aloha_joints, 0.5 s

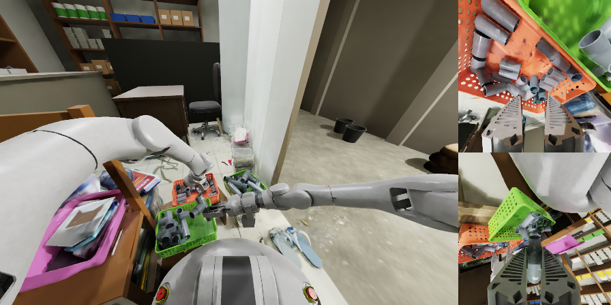R joints 14 -54 -106 -108 -103 4 -16, 404 121 197, 11 89 -44, -87 30 39, 36. L joints -44 6 153 -67 -21 29 -43, 646 294 103, 34 46 -82, -82 58 -1, 65. Base. Camera 39 23 759, 84 0 -54, 0 -100 0
[-0.763, 0.104, 2.678, -1.170, -0.359, 0.498, -0.752, 0.54, 0.249, -0.938, -1.846, -1.893, -1.790, 0.071, -0.284, 0.30, 0.000, 0.000, 0.000]

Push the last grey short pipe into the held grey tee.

[-0.739, 0.112, 2.678, -1.158, -0.353, 0.498, -0.735, 0.35, 0.249, -0.938, -1.846, -1.893, -1.790, 0.071, -0.284, 0.00, 0.000, 0.000, 0.000]
